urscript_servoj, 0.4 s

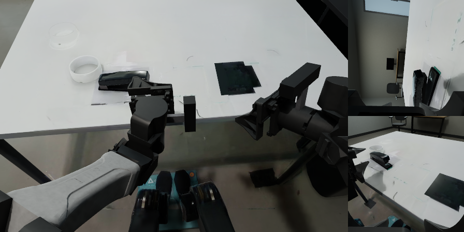R joints 9 96 71 -1 -36 -15, 454 -87 85, 63 69 -35, 74 -67 -1, 66. L joints -20 99 54 37 -28 81, 489 199 95, 98 14 -13, -11 -11 -99, 50. Camera 100 67 521, 59 5 -80, 13 -99 3
servoj([0.1508, 1.6766, 1.2471, -0.0237, -0.6272, -0.2692]) # right
rq_move(29) # right
servoj([-0.3485, 1.7280, 0.9398, 0.6377, -0.4850, 1.4063]) # left
rq_move(82) # left

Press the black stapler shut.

servoj([0.1508, 1.6766, 1.2471, -0.0237, -0.6284, -0.2694]) # right
rq_move(26) # right
servoj([-0.3519, 1.7270, 0.9513, 0.6609, -0.4792, 1.4020]) # left
rq_move(75) # left
